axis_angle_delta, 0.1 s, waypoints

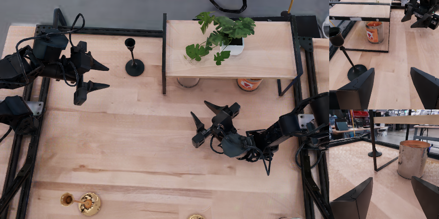R 66 -93 70, 73 66 -17, 67 -74 1, 52. L 120 197 157, 11 -84 -53, -99 -13 0, 49. Camera -263 0 999, 33 2 -94, 5 -100 0

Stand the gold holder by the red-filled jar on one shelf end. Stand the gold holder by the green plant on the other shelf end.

right position: -1.3 -0.2 0.3; rotation: -0.14 0.17 0.98 3.2; gripper: 5.1
left position: -1.4 0.3 -0.1; rotation: 0.15 -0.05 0.99 1.2; gripper: 5.0
